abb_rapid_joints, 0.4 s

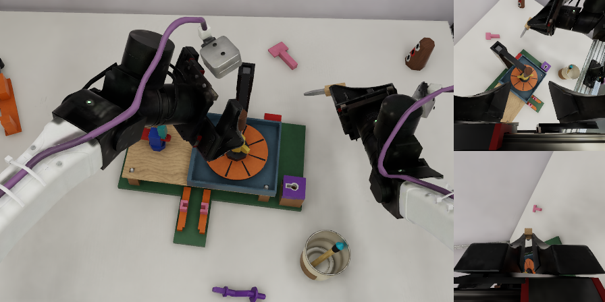R joints 9 91 45 27 7 68, 463 -220 151, 95 3 -32, -28 -41 -87, 15. L joints -31 96 84 -23 28 8, 361 -2 222, 37 -78 -51, -84 -51 17, 91. Camera -12 22 863, 44 -4 -90, -1 -100 4
T_ROB_R: MoveAbsJ [9.1,90.9,45.3,27.5,6.8,68.2], vmax, fine, tool0;
T_ROB_R: g_MoveTo 15.3;
T_ROB_L: MoveAbsJ [-31.5,96.4,84.1,-22.9,27.9,7.5], vmax, fine, tool0;
T_ROB_L: g_MoveTo 90.7;

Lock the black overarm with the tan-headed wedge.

T_ROB_R: MoveAbsJ [15.2,98.2,35.7,61.5,7.9,86.6], vmax, fine, tool0;
T_ROB_R: g_MoveTo 0.0;
T_ROB_L: g_MoveTo 91.0;
